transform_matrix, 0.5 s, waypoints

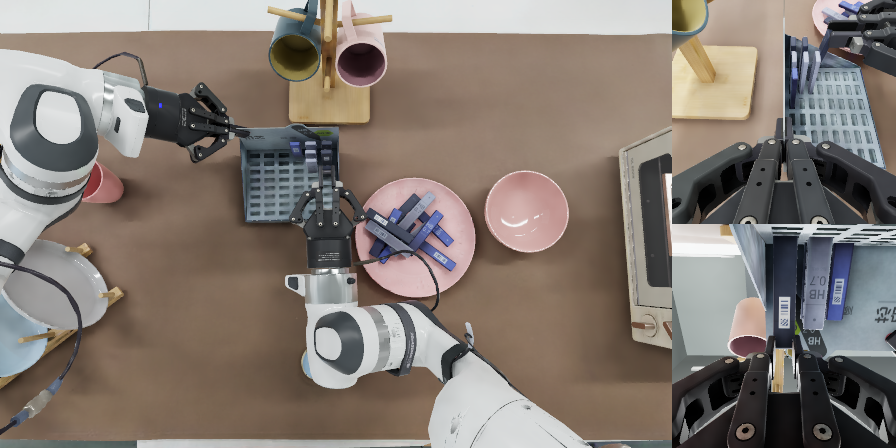R 614 12 114, 100 2 0, -2 100 -2, 18. L 683 157 131, 1 -77 -63, -100 -1 0, 3. Camera 439 -1 854, 12 0 -99, -1 -100 0
right matrix: 0.005 -0.021 1.000 0.614 -0.016 1.000 0.021 0.012 -1.000 -0.016 0.005 0.114; gripper: 0.018
left matrix: 0.008 -1.000 0.010 0.683 -0.634 -0.013 -0.773 0.157 0.773 -0.001 -0.634 0.131; gripper: 0.003

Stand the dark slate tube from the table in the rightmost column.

right matrix: -0.135 -0.013 0.991 0.628 -0.020 1.000 0.011 0.012 -0.991 -0.018 -0.135 0.116; gripper: 0.031
left matrix: 0.010 -1.000 -0.001 0.682 -0.642 -0.006 -0.766 0.160 0.766 0.009 -0.642 0.127; gripper: 0.000
